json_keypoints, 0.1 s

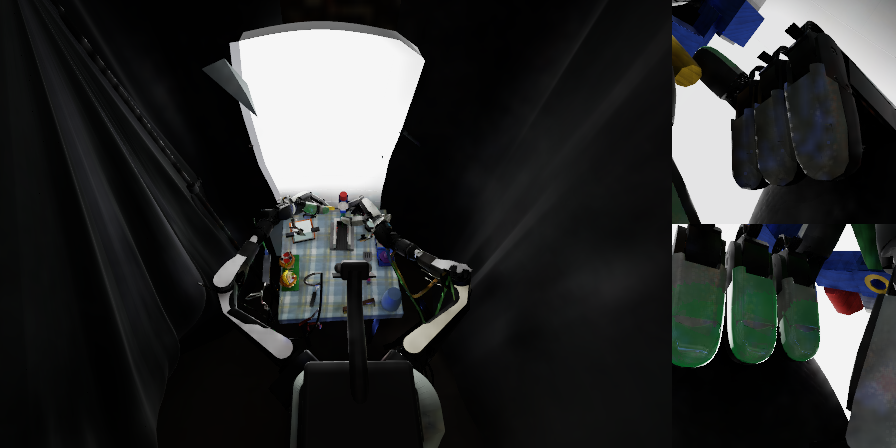R 560 1 206, 6 98 17, -100 6 0, 18, tips 50 99 67, 59 64 77, 27 85 -5, 45 78 -12, 57 80 -32. L 563 66 248, 8 -97 24, 86 -5 -51, 12, tips 38 -92 71, 40 -58 76, 18 -76 6, 34 -76 -8, 49 -75 -21. Camera -171 38 1256, 55 -1 -84, -1 -100 0
{"right": {"points": [553.5, -117.3, 185.3, 579.2, -0.4, 205.7, 541.8, 1.8, 205.5], "thumb": [49.7, 99.2, 67.3], "index": [58.5, 63.6, 76.9], "middle": [27.1, 84.9, -4.5], "ring": [45.0, 78.1, -12.1], "little": [56.5, 80.5, -31.7]}, "left": {"points": [553.6, 182.4, 219.9, 577.2, 65.3, 239.9, 549.7, 67.0, 256.4], "thumb": [37.6, -92.3, 70.9], "index": [39.7, -57.6, 75.9], "middle": [18.4, -76.0, 5.5], "ring": [33.6, -75.5, -7.9], "little": [48.5, -75.3, -21.1]}}

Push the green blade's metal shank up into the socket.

{"right": {"points": [553.6, -117.2, 185.2, 570.5, 0.2, 205.6, 550.6, 1.4, 205.5]}, "left": {"points": [555.0, 181.1, 220.4, 572.7, 64.4, 244.2, 555.4, 65.6, 254.3], "thumb": [37.6, -92.6, 71.0], "index": [39.7, -57.3, 76.0]}}
